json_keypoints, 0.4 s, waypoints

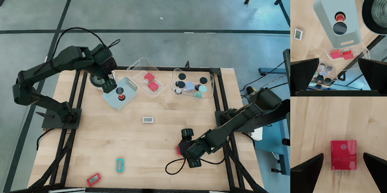R -169 -191 42, -5 34 -94, 99 14 0, 69. L 137 188 256, 17 -38 -91, 89 45 -2, 73. Camera -264 23 935, 41 0 -91, 2 -100 1
{"right": {"points": [-163.1, -231.6, 154.6, -213.4, -197.0, 42.1, -125.4, -184.4, 41.8]}, "left": {"points": [116.4, 233.6, 365.4, 178.8, 209.2, 255.5, 95.8, 167.5, 257.0]}}

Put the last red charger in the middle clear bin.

{"right": {"points": [-162.1, -225.0, 138.8, -212.7, -191.5, 26.1, -124.2, -178.2, 25.8]}, "left": {"points": [116.4, 233.6, 365.4, 179.1, 209.4, 255.5, 95.4, 167.3, 257.0]}}
